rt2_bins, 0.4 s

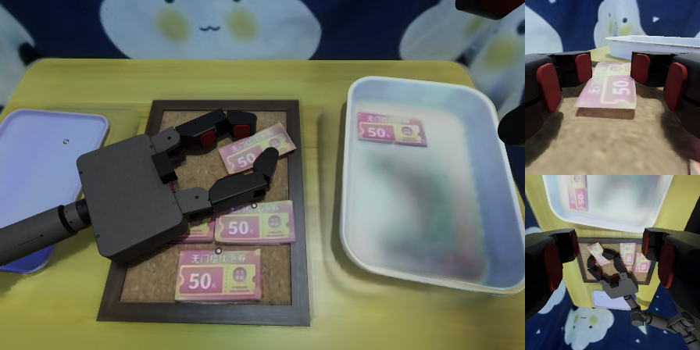R 453 -263 286, 8 25 -97, -100 2 -8, 106. L 540 -65 36, 49 -87 -10, -87 -48 -3, 38. Camera 277 -76 432, 44 3 -90, 1 -100 -2

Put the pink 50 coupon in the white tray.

0 128 128 128 128 128 128 0 126 127 127 128 128 128 189
